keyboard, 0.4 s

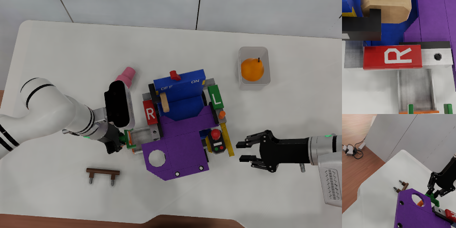R 163 708 135, -82 56 9, -28 -54 79, 29. L -131 818 188, 23 97 3, 18 -2 -98, 18. Camera 920, 0 95 30, 100 0 0

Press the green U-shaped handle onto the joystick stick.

R> a63 r43 w10 i20 q30 j1 L> d28 r46 s28 e26 l21 x18
